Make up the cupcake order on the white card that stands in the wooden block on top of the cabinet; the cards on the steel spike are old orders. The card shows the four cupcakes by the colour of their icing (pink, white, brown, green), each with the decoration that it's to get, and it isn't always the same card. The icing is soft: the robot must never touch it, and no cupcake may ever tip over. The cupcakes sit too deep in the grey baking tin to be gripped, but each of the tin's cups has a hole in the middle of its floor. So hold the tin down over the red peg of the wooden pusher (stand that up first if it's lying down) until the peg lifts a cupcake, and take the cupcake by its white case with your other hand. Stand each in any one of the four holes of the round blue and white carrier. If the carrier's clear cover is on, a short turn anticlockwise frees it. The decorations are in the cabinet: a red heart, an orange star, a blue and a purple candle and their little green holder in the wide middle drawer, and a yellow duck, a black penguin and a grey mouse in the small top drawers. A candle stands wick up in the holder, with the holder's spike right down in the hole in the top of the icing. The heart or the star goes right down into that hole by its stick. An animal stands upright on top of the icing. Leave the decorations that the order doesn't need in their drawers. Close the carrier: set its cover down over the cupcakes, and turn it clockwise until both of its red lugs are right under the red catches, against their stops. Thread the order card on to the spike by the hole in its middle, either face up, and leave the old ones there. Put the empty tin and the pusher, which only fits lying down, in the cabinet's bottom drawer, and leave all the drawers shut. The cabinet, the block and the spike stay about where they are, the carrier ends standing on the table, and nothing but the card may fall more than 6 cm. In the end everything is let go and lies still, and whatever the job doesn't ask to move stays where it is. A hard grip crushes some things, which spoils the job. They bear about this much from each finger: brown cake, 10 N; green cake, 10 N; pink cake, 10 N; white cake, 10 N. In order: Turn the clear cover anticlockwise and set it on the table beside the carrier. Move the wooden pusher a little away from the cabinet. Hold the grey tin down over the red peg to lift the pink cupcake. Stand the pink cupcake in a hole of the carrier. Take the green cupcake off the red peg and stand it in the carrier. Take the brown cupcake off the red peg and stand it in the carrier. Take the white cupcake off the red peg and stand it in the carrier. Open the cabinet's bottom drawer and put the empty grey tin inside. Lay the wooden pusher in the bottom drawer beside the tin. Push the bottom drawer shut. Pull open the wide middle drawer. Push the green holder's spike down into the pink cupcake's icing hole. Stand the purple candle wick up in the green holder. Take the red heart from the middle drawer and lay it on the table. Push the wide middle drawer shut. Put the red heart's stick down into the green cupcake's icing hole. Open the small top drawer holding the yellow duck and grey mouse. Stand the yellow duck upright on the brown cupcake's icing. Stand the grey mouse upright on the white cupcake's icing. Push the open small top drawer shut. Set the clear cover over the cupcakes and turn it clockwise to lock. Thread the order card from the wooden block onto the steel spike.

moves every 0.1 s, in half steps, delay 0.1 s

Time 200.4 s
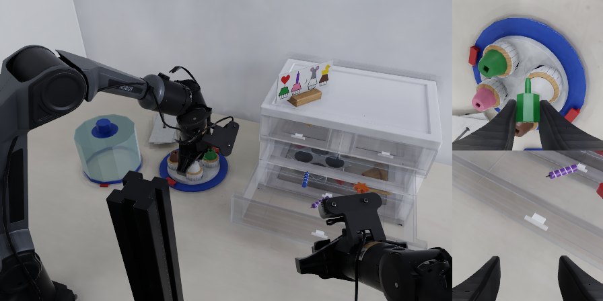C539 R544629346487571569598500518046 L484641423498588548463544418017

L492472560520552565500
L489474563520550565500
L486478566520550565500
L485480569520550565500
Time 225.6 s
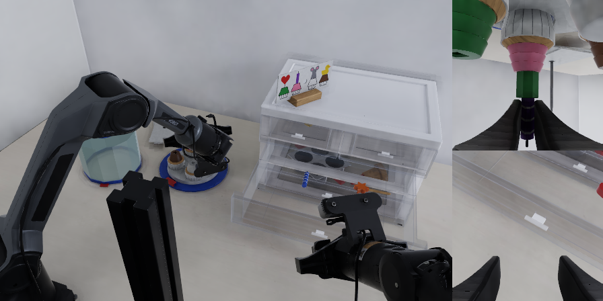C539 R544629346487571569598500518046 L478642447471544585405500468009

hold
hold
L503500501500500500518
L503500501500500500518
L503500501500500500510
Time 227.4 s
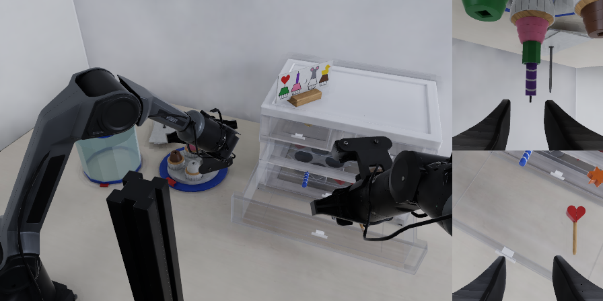C539 R552619359492585552599502512036 L481633441471543585406502467026

R569558558443510493500 L500474478
R560570547452510494500 L498490486
R544562527466508497500 L499498492
R531550518475508497500 L499500492
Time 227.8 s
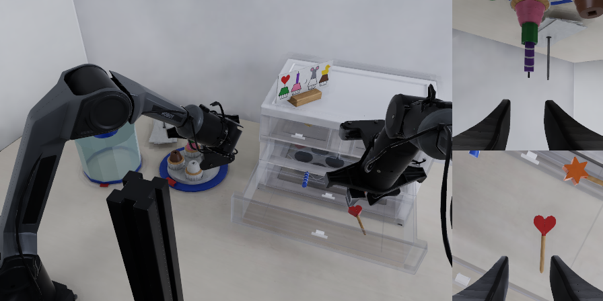C539 R562627370497597526600501508032 L482629438470543585406501466026

R519530505486506497500 L500498494
R514516498491504499500 L500498494
R510508494493502499500 L500500494
R508506494 L500500496
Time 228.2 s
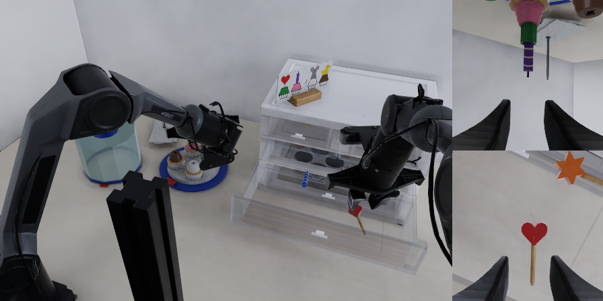C539 R564631372499598519600500506032 L482629438470543585406501466026

R508506494
R508506492
R507504495
R505502496
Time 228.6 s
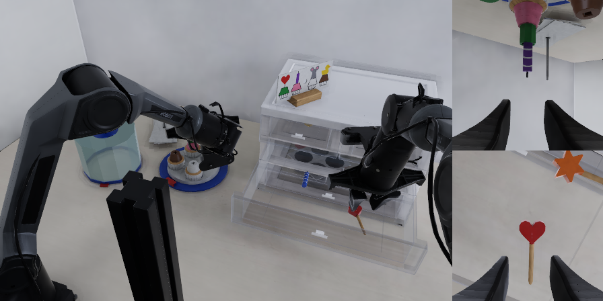C539 R565632372499598518600500506032 L482629438470543585406501467026

hold
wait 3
R500506500
R500512500
R501516502
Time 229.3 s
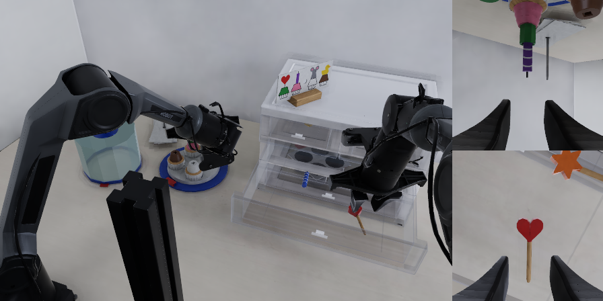C539 R565632372499599517600500505032 L482629438470543585406500467026

R501520502
R501522502
R500520500
R500520500503502501500
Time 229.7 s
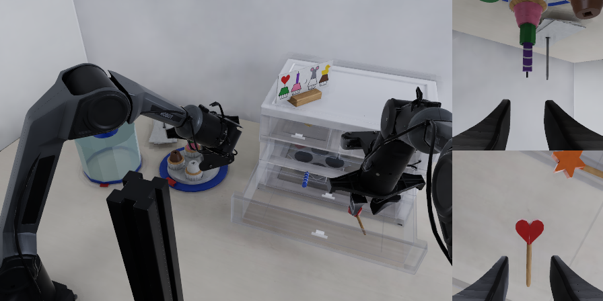C539 R565634372499599516600500505032 L482629438470543585406500467026

R500522500
R501520502
R499522503
R499520503
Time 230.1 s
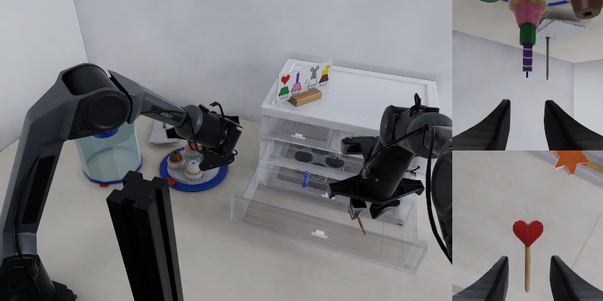C539 R566637371499599516600500504032 L482629438470543585406500467026

R498520501
R498520501503502501495
R496520502503502501495
R497518503
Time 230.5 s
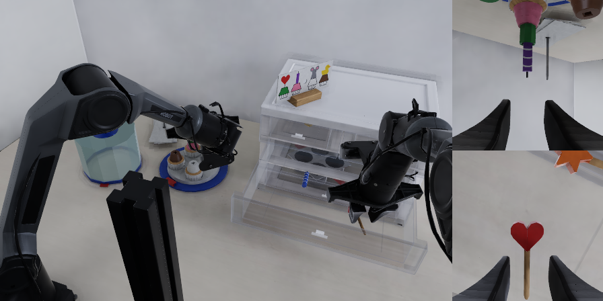C539 R566640371499599516600500504029 L482629438470543585406500467026

R497518503
R496518502
R496518502
R496516502
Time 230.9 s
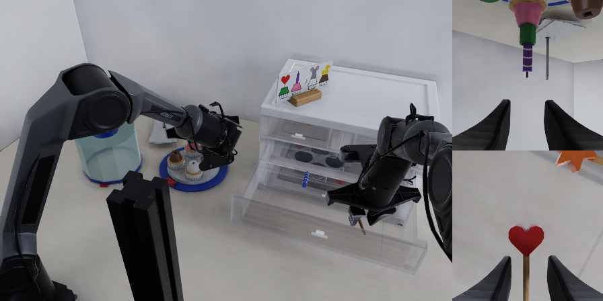C539 R566642372500599517600500504028 L482629438470543585406500467026

R496514502
R500500500
hold
hold
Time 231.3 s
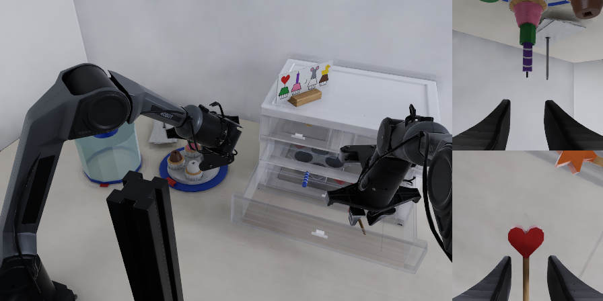C539 R566642372500598517600500503028 L482629438470543585406500467026

hold
hold
hold
R497502499500500500473
R498502501500500500473
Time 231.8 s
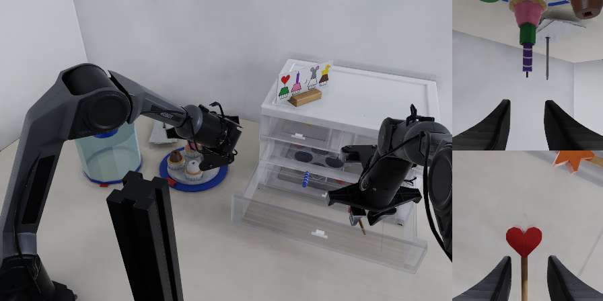C539 R567642372500598517600500503021 L482629438470543585406500467026

R498502501500500500488
hold
hold
hold
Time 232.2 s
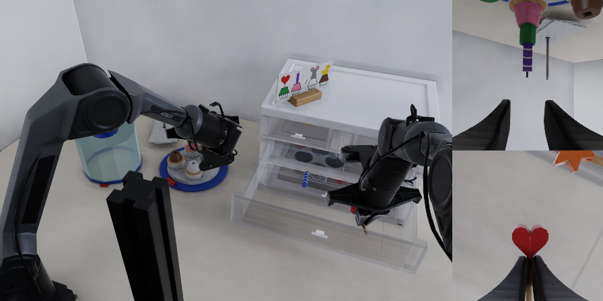C539 R567642372500598517600500503004 L482629438470543585406500467026

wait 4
R490478502500492500497 L495500493498484479500
R482456503500484500497 L490502487494468459500
R464438506499466498497 L489498483494454444500
R446424511500450500497 L489494483495448435500
R428422514502434499497 L487494484495446435505
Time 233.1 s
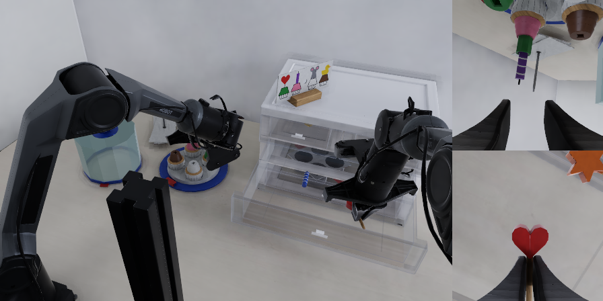C539 R563638373498599516599500514004 L481629434467553578414516452026

R417424515504426498497 L485496485495446435505
R405430506510422498497 L485498485495444435505
R398434499514420498497 L485498485495444435500
R387440488521420498497 L488496486494446433500
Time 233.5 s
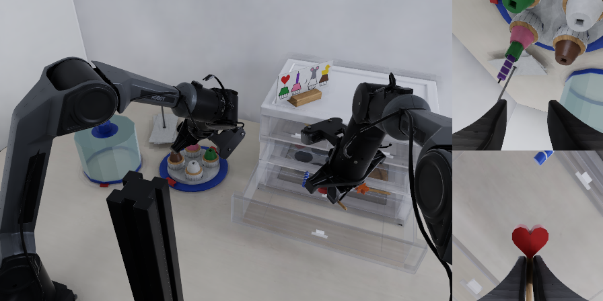C539 R549629375492598516586499552004 L478630431466567565441539429032

R380444482525422498497 L492496486494446433500
R373448476529422497497 L497496488495448431500
R371452475532424498497 L499498487495448431500
R373462476530426499497 L499500487495448431505
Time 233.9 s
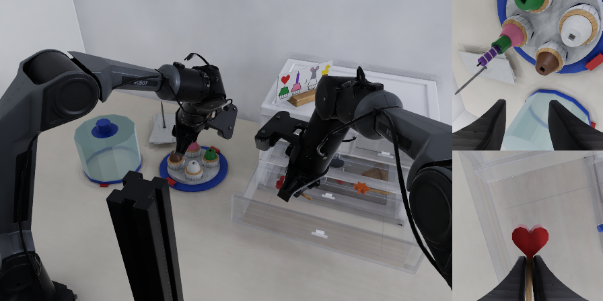C539 R529622372484596522554490583004 L475629427473580553481549415032

R379470478528428499497 L498504486496448432505
R395500481519434499497 L498504486496448432505
R406526482511440495497 L499502487496448432500
R422566484499446492497 L500498489495448431500
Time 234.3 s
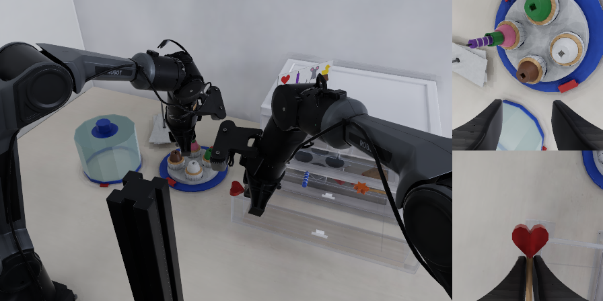C539 R509620368476594525517479596004 L474629423488589544523545414038

R432598487489450489497 L503496490495446431500
R439612488484454487497 L503496490495446431500
R438614491482456488497 L503494490495446431500
R439608495485458489497 L502494495496450437505
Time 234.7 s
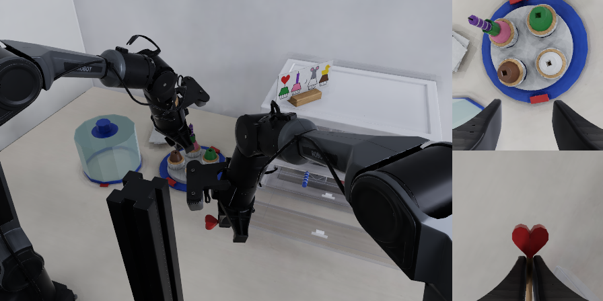C539 R498638365477597510488487598004 L472630420508592539560527425039

R442602496485458489497 L504492498498454442505
R453588496488466492497 L503490503501464454500
R462576496491474493497 L502490506501472465500
R476552499495484498497 L505490511504482479500
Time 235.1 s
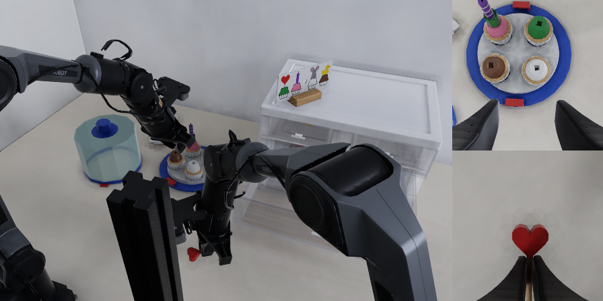C539 R489657363483599497467498594004 L471630417523589539580506441043

R486534503498490501497 L505490513504490488500
R492514508 L503492514505494491500
R493502509 L503492514506496493500
R493498509 L503492514506496493500
